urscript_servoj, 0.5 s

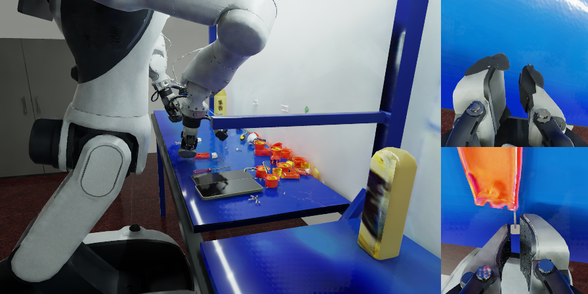R joints -8 -64 -34 -115 84 48 -16, 170 -27 14, -12 21 -97, -8 -98 -20, 6. L joints -48 -23 113 -134 -45 13 28, 196 340 62, 39 -11 -92, 35 -90 25, 8. Camera 29 -947 324, 26 92 -29, 96 -27 1
servoj([-0.1317, -1.1175, -0.5915, -2.0109, 1.4617, 0.8438, -0.2865]) # right
rq_move(242) # right
servoj([-0.8420, -0.4062, 1.9776, -2.3336, -0.7881, 0.2313, 0.4900]) # left
rq_move(238) # left

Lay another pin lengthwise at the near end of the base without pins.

servoj([-0.0885, -1.1265, -0.6100, -2.0303, 1.5198, 0.8217, -0.3092]) # right
rq_move(210) # right
